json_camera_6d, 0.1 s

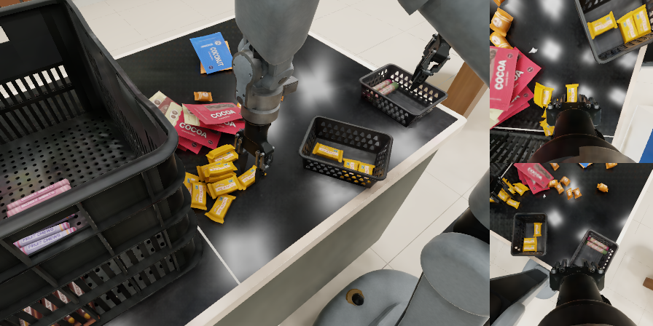R 417 -200 811, -19 58 79, 39 -70 60, 43. L 13 28 777, -8 70 71, 68 55 -48, 46. Camera 626, 0 -65 -76
{"right": {"position": [0.417, -0.200, 0.811], "rotation": [-0.900, -0.426, 0.096, 0.394, -0.697, 0.599], "gripper": 0.043}, "left": {"position": [0.013, 0.028, 0.777], "rotation": [0.724, -0.447, 0.525, 0.685, 0.552, -0.475], "gripper": 0.046}}

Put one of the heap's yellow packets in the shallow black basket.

{"right": {"position": [0.417, -0.200, 0.811], "rotation": [-0.900, -0.426, 0.096, 0.394, -0.697, 0.599], "gripper": 0.044}, "left": {"position": [0.012, 0.030, 0.782], "rotation": [0.722, -0.454, 0.523, 0.688, 0.551, -0.472], "gripper": 0.046}}
